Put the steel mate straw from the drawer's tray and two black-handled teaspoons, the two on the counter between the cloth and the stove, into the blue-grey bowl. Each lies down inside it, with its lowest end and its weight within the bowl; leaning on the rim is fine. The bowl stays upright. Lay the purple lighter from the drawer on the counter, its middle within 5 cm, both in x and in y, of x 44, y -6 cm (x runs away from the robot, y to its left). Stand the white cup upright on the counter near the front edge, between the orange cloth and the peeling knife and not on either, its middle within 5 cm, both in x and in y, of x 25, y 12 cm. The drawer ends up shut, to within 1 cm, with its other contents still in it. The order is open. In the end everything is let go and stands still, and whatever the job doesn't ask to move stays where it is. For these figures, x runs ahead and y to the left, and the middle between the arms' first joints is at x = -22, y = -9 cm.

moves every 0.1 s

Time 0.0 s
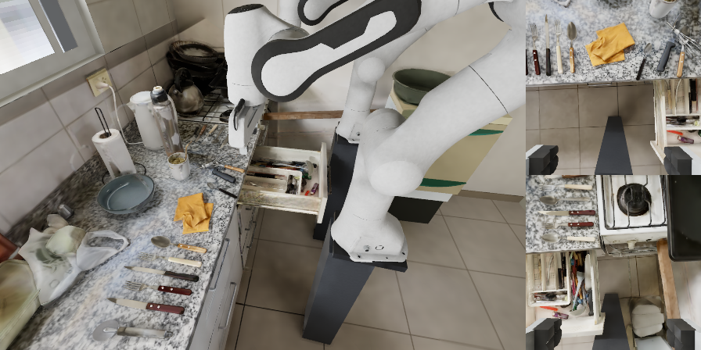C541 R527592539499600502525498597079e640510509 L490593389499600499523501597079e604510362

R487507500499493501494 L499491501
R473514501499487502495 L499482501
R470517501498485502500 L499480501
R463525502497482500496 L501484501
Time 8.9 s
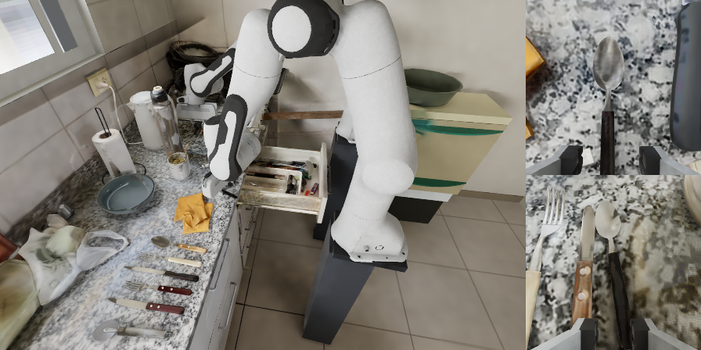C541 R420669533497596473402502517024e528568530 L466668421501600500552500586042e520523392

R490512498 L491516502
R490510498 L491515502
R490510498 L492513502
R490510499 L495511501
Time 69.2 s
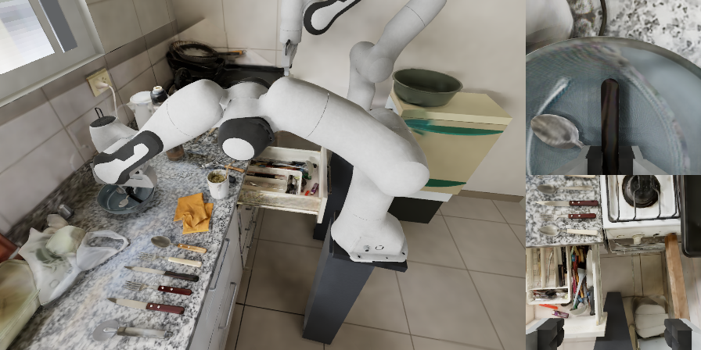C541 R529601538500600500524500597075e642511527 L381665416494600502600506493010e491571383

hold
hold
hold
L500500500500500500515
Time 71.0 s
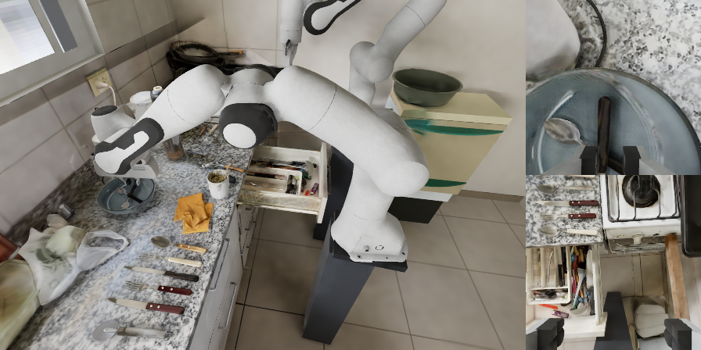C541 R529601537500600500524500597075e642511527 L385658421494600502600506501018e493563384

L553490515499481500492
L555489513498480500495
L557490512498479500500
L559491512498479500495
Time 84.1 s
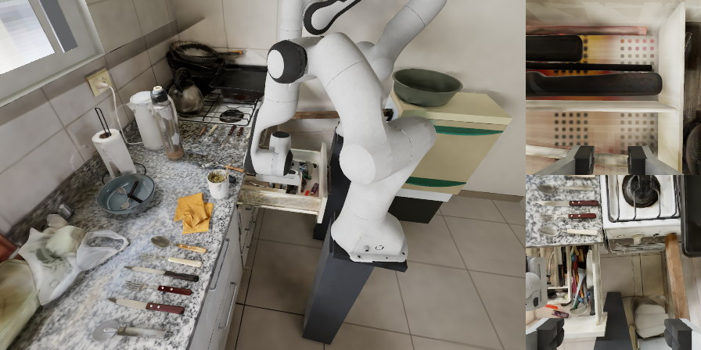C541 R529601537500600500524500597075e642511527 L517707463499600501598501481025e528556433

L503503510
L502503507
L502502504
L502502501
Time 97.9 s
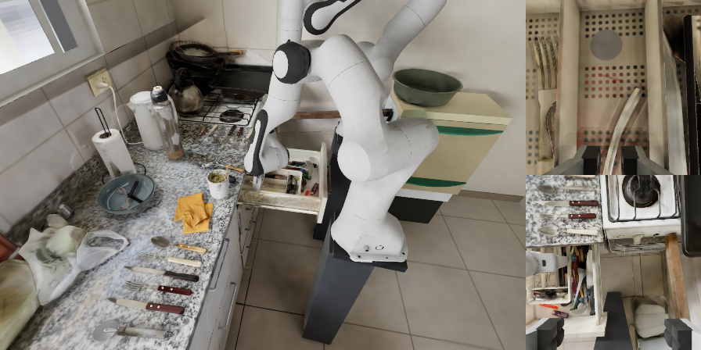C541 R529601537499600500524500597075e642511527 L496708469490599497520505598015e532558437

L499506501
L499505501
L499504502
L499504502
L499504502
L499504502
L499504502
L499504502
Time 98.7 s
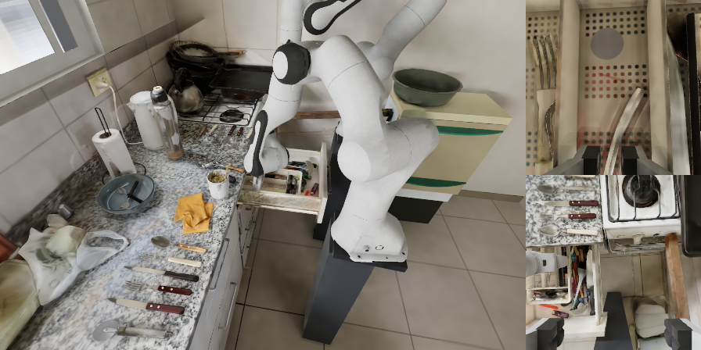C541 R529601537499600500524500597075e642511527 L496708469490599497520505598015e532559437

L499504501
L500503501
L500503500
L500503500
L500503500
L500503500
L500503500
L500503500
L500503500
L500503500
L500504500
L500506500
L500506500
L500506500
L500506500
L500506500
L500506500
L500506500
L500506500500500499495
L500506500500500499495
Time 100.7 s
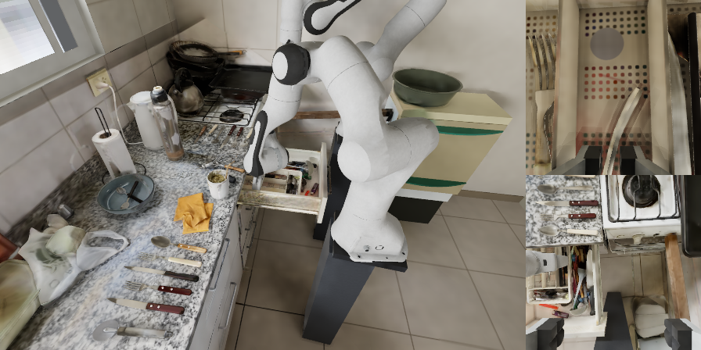C541 R529601537499600500524500597075e642511527 L496709469490599497520505598010e532559437

L500505500500500499494
L501500499500500499495
L502500499500500499495
L502500499500500499495
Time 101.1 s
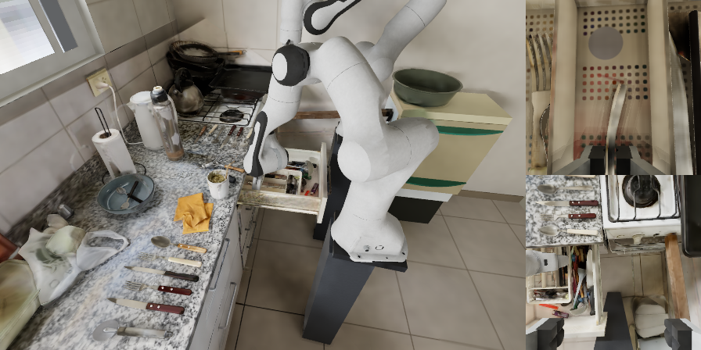C541 R529601537499600500524500597075e642511527 L496709469490599497520505598007e532560438

L502500499500500499506
hold
hold
hold
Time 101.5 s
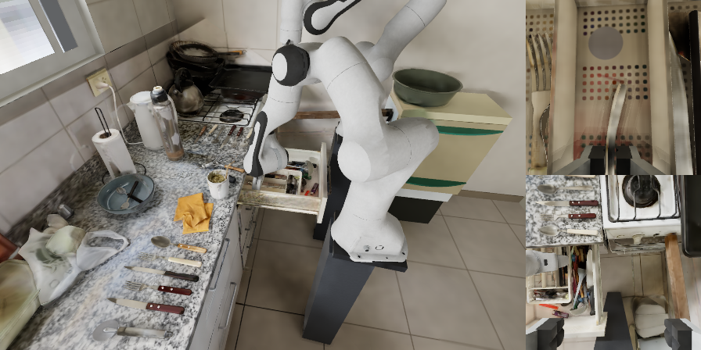C541 R529601537499600500524500597075e642511527 L496709469490599497520505598007e532560437

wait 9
L503489499
L505477499
L508466499
L511454499
L522438496
L534425491
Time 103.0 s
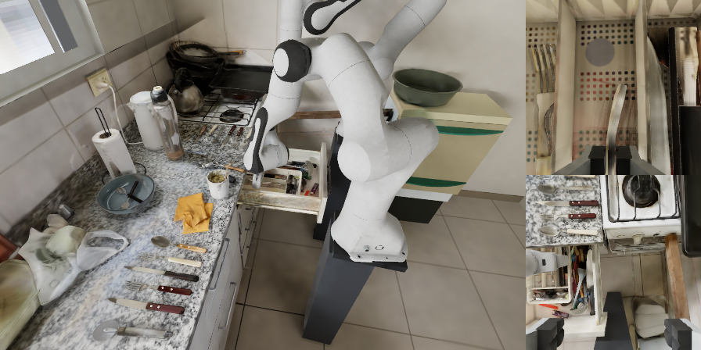C541 R529601537499600500524500597075e642511526 L497704471490599499520503598007e533555436

L533434489
L534428486497499499500
L530424484497499499500
L522416484497499500500
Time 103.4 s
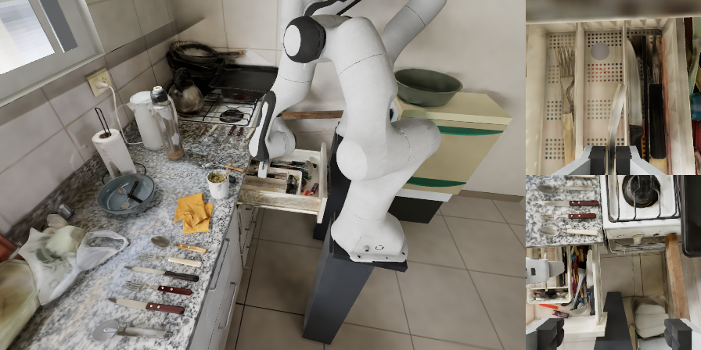C541 R529601537499600500524500597075e642511526 L503689472490599499521503598007e540541432

L517431484
L514426484
L510425482
L506421482
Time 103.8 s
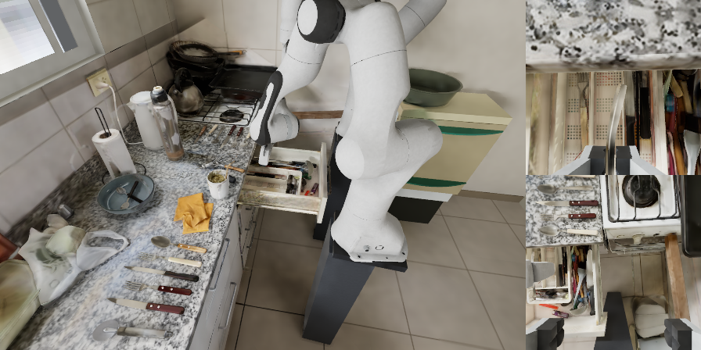C541 R529601537499600500524500597075e642511526 L503672472489599498520504598007e546528424

L496426479499500498500
L489434477499501497500
L480451473499503496500
L472467471499505495500
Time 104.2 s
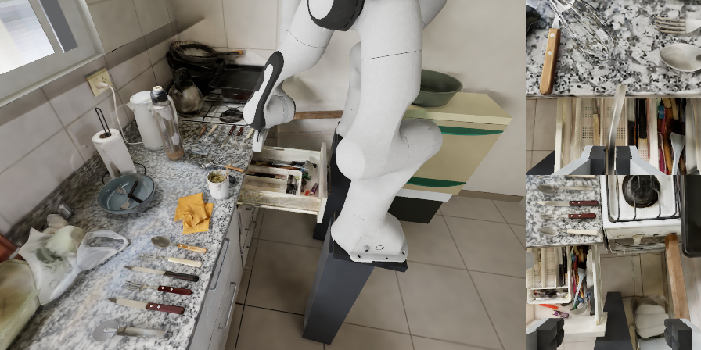C541 R529601537499600500524500597075e642511526 L496656470489599498520504598007e547519413

L469478472500505495500
L466485475500505495500
L467487481500504494500
L468488485501504494500
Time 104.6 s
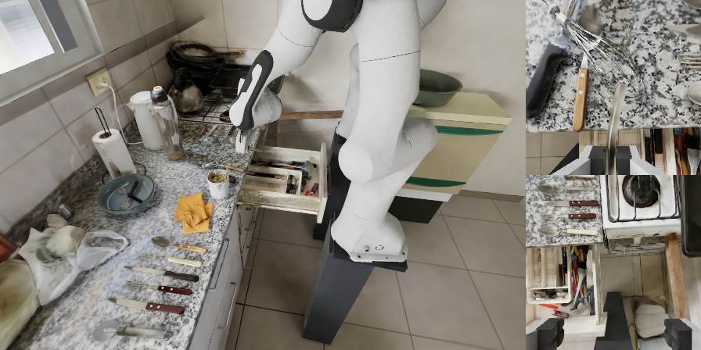C541 R529601537499600500524500597075e642511526 L482652463490599497523505597007e542518409

L468491488501504494500
L466494489501504494500
L466496489501504494500
L465497489501504494500
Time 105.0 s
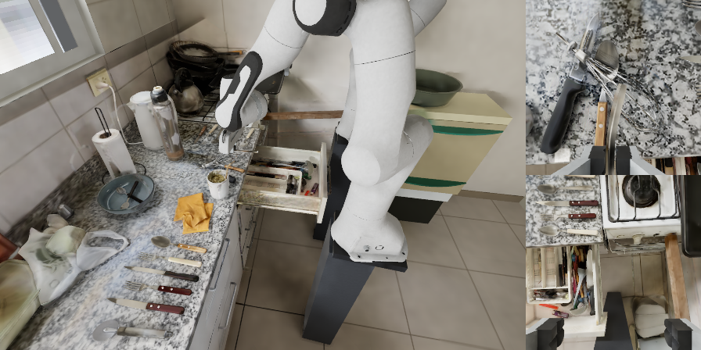C541 R529601537499600500524500597075e642511526 L468650459492600498526504596007e537520407

L464497489501504493500
L465496490502504493500
L465496490502504493500
L465496490502504494500
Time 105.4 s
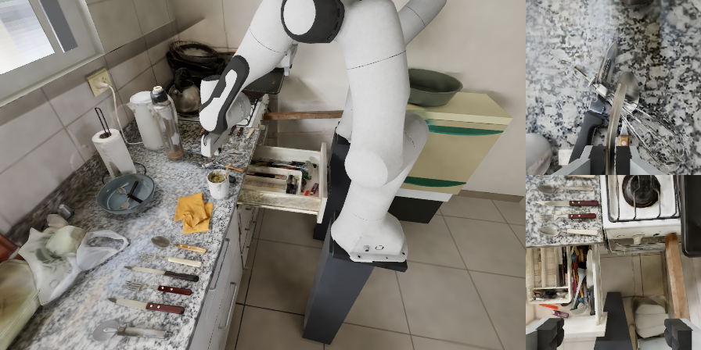C541 R529601537499600500524500597075e642511526 L455650455495600498528504596007e530523406

L466496490502505494500
L465496489503504495500
L465496488503504496500
L465495488503503496500
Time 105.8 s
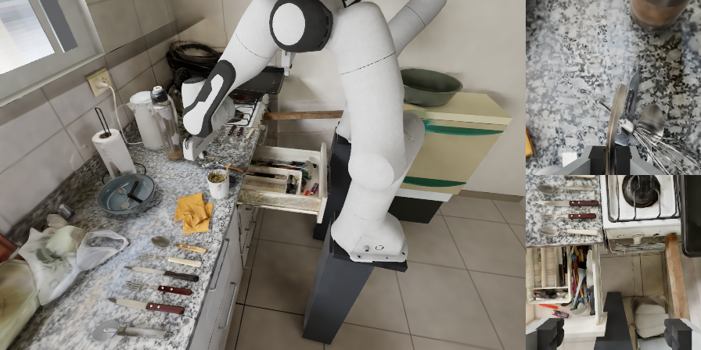C541 R529601537499600500524500597075e642511526 L441650449495600497531504595007e524527405

L466496487503503497500
L466495487503503498500
L466495487504503498500
L466496485504503498500
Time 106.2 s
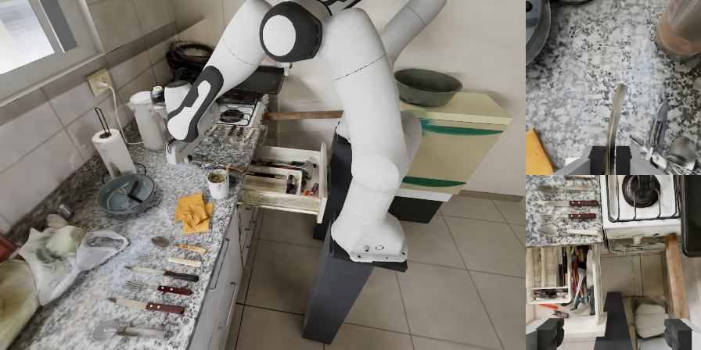C541 R529601537499600500524500597075e642511526 L428651443494600498532504595007e518532404

L466496484504503498500
L466495484503503498500
L466495485504503498500
L465495486504503499500
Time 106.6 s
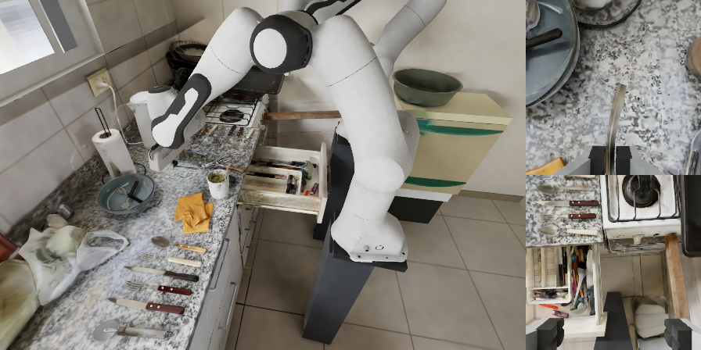C541 R529601537499600500524500597075e642511526 L416651436492600498532505595007e512537401

L465495487504503499500
L464495486504503499500
L464494487504503499500
L463494487504503499500
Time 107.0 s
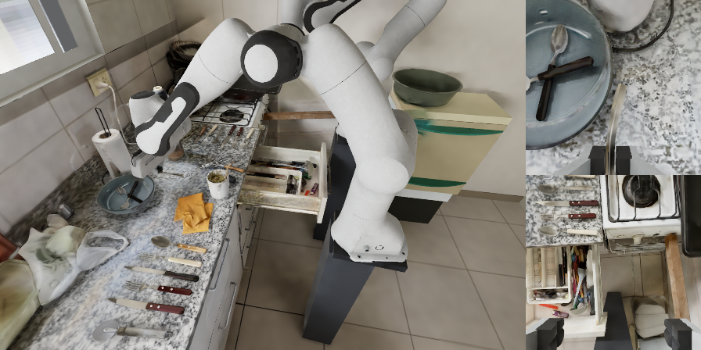C541 R529601537499600500524500597075e642511526 L403652428489599498533506594007e506543399

L463494487505503499500
L462493488505504499500
L462493488505504499500
L460493488505504499500
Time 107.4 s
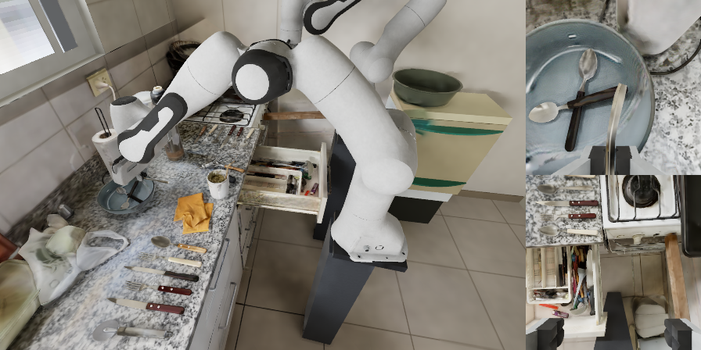C541 R529601537499600500524500597075e642511526 L391653421488599498533506594007e501550395

L459493489505504500500
L459493490505504500500
L462497492505504500500
L465500495505504500500
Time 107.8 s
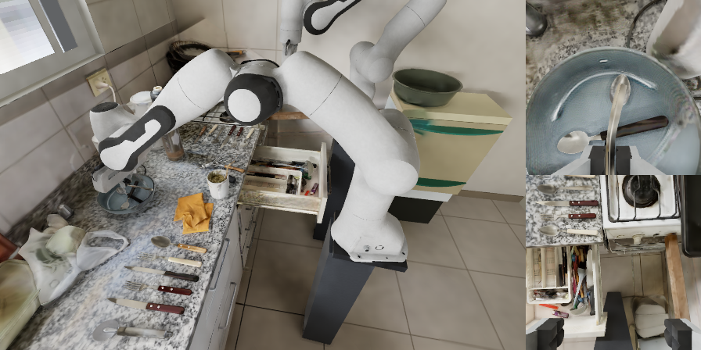C541 R529601537499600500524500597075e642511526 L380654414486599498534506594007e496560392

L476498502505504499500
L485498507505504499500
L491497511505504499500
L497500514505504499500
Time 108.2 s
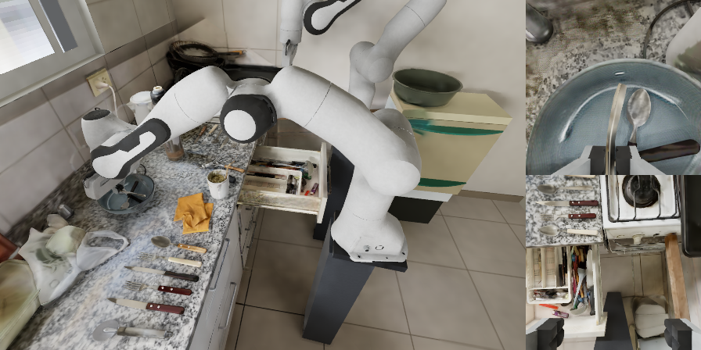C541 R529601537499600500524500597075e642511526 L374658411485599498534506594007e493569390

L500502514505504498500
L502503514505503498500
L502502513505503498500
L501497512505503499500
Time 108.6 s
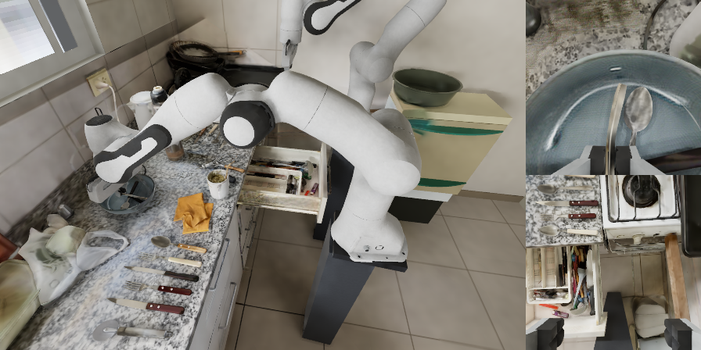C541 R529601537499600500524500597075e642511526 L375663412486599499534506594007e492573390

L501495512505503499500
L502495512505503499500
L502496513505503499500
L502497513505503500500
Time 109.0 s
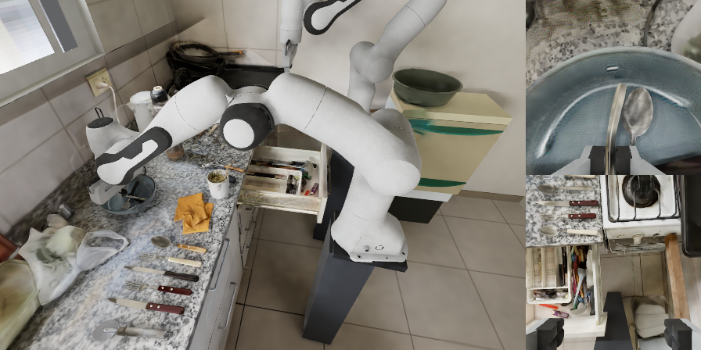C541 R529601537499600500524500597075e642511526 L375664412487599499534506594007e492574390

L502497513505503500500
L502496512504503500500
L502494511504503499500
L503493511504503499500
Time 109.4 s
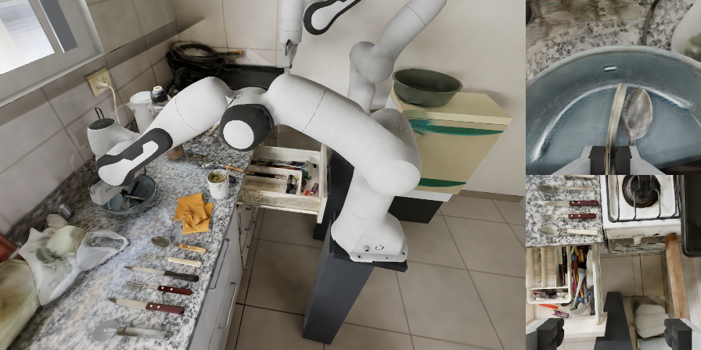C541 R529601537499600500524500597075e642511526 L375665413486599499534506594007e492575390

L503493511504503499500
L503493511504503499500
L503493511504503499500
L502493510504503499500
L502493508502502499500
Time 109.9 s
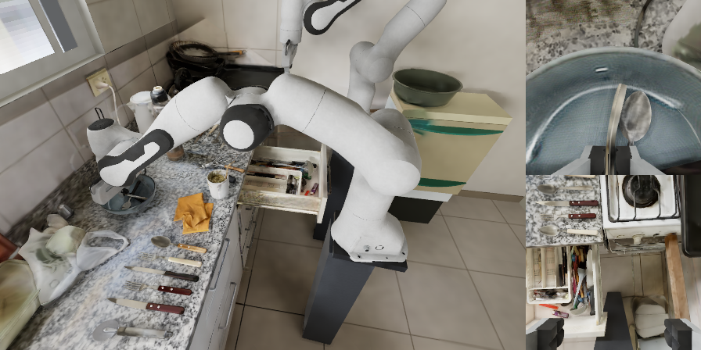C541 R529601537499600500524500597075e642511526 L375665414487599502536502593007e492575391

L501493505
L501493502
L501494500
L501495498
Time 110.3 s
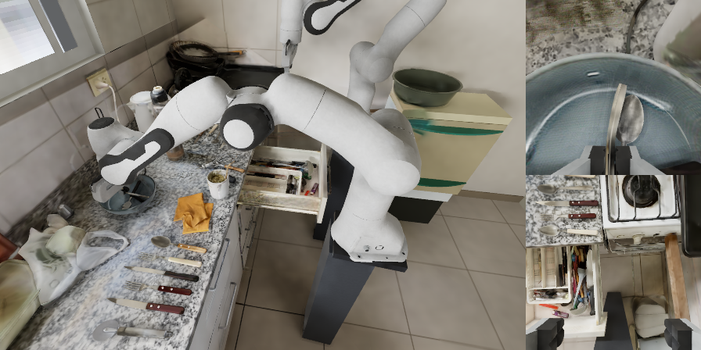C541 R529601537499600500524500597075e642511526 L375664416487599503537502593007e492574391

L502496498
L502497497
L501498498
L501500498
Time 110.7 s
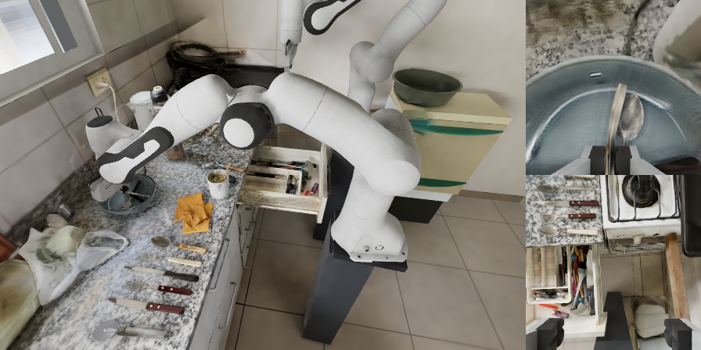C541 R529601537499600500524500597075e642511526 L375663416487599503537502593007e492574391

L501501499
hold
hold
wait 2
R504510490502500498500 L501501500500500500519
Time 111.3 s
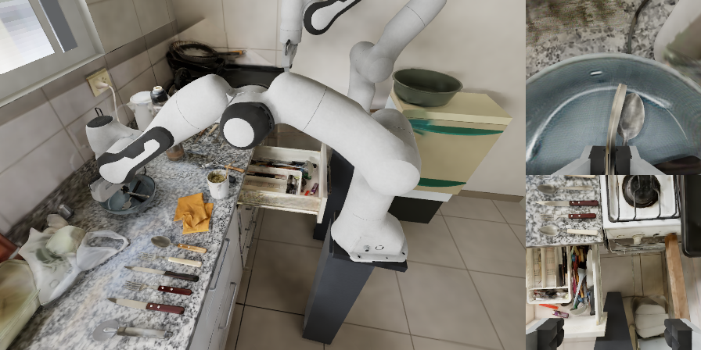C541 R529601537500600500524500597075e642511526 L376663415488599503537502593010e492574391

R508521480503501497500 L501500500500500501519
R511528473504501497500 L500500500500500501513
R512533468504501496495 L500486500
R513535466504501496495 L499472500
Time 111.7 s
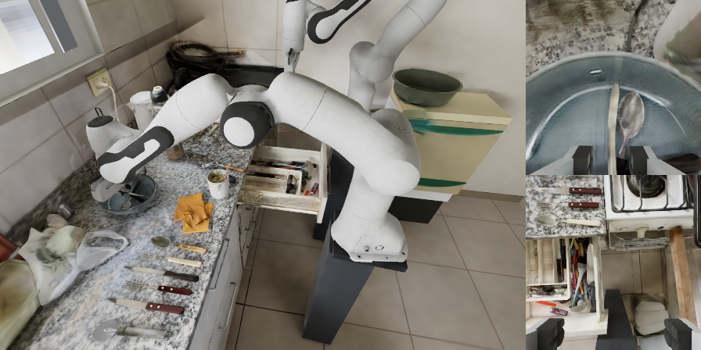C541 R532608531502600503523497597070e642510526 L376663415487599503537502593026e493573391

R511534467504502496495 L499462500
R510535467504502496500 L502467499
R510537467504502495496 L505478499
R508537468504502494500 L507489498
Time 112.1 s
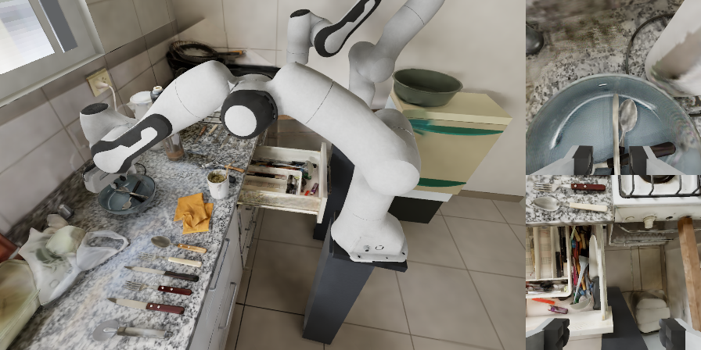C541 R537617521503600506524493597064e640510526 L375653416486599503536502593026e494566391

R508539467504502494495 L513495498
R508540465504502493500 L519495497500499498500
R508539466504502493500 L522492497
R508540465504502493496 L532490495500498499500
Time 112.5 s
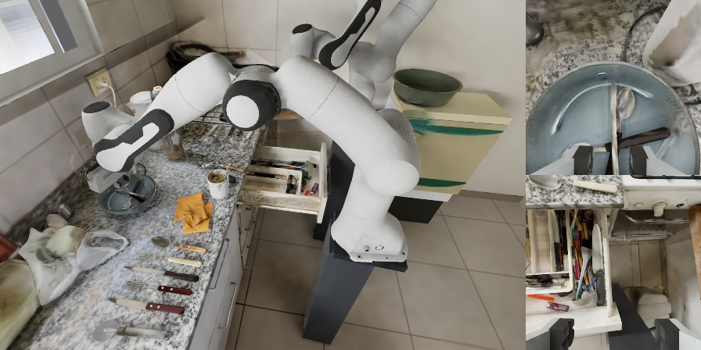C541 R540626512507599510524489596060e632507524 L379652415488599503536502593026e495560391

R509540465505502493500 L541488494500498499500
R509539466504502493500 L546489493500497498500
R509541465504502493500 L552489493500497498500
R510542464504502493500 L554489493500497498500
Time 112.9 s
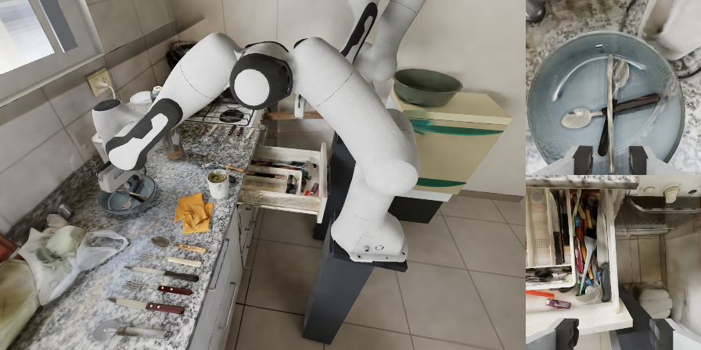C541 R544636504510599514524484596053e620504521 L390649412490599503535501594026e501548391

R510541464504502493500 L552489494499496499500
R510542463505502493495 L552489494499496499500
R509542461505502493495 L552489495500496499500
R507541462504502493495 L549490496500496499500
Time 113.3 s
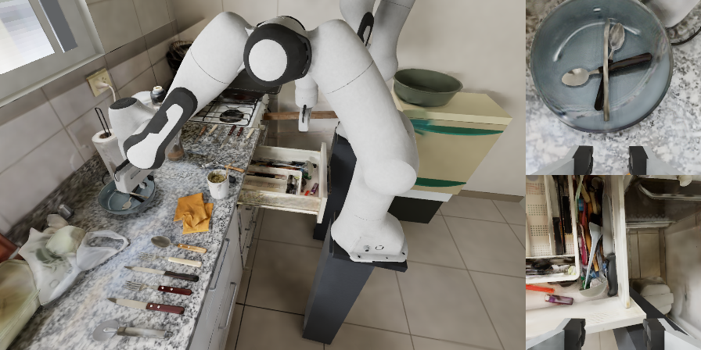C541 R548645495513598517524480595044e606503515 L405647409492600502533501594026e508536390

R507542460504502492500 L550490496500496499500
R507544460505502492500 L550490497500495500500
R507544461505502492500 L547490498500496500500
R508547462505502493495 L547489498500496500500
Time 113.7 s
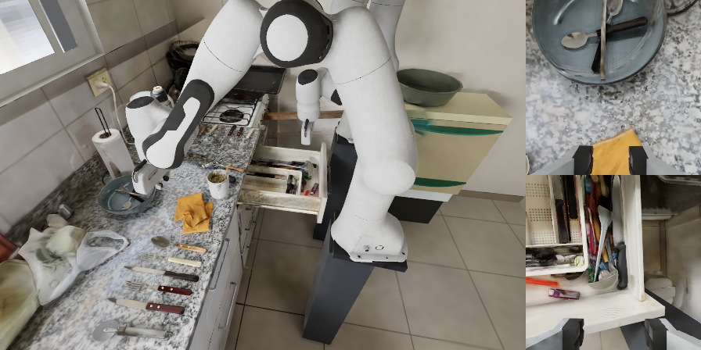C541 R551654486518596520525476594045e591505508 L419646407494600502530500595026e516527388

R509550463505501493495 L548488498499496500500
R509550466505501493495 L545488498499496500500
R510554469505501494500 L546488498499496501500
R510557472504501495500 L546488498499497501500
